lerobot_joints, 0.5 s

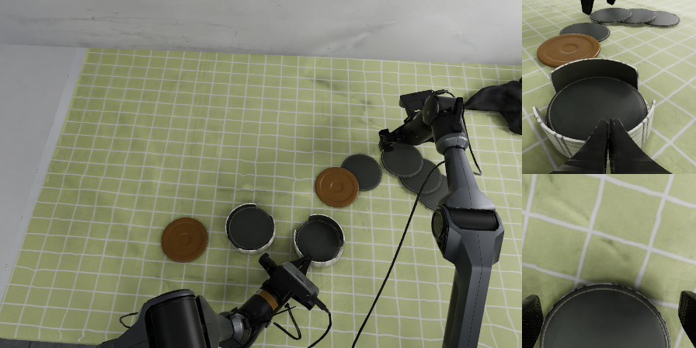R joints -2 144 -130 4 68 -18, 553 -294 24, 21 6 -98, 27 -96 0, 97. L joints -69 114 -32 -32 -60 6, 233 -54 45, 71 -62 -34, -65 -76 1, 0. Camera 17 44 931, 43 1 -90, 5 -100 1
{"right_j1.pos": -2.2, "right_j2.pos": 144.4, "right_j3.pos": -130.1, "right_j4.pos": 4.4, "right_j5.pos": 67.5, "right_j6.pos": -18.4, "right_grip.pos": 97, "left_j1.pos": -69.3, "left_j2.pos": 114.0, "left_j3.pos": -32.2, "left_j4.pos": -31.8, "left_j5.pos": -60.3, "left_j6.pos": 6.0, "left_grip.pos": 0}

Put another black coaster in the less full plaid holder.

{"right_j1.pos": -2.1, "right_j2.pos": 142.5, "right_j3.pos": -123.9, "right_j4.pos": 4.3, "right_j5.pos": 65.2, "right_j6.pos": -18.3, "right_grip.pos": 99, "left_j1.pos": -69.5, "left_j2.pos": 116.0, "left_j3.pos": -31.7, "left_j4.pos": -31.7, "left_j5.pos": -57.0, "left_j6.pos": 5.6, "left_grip.pos": 0}
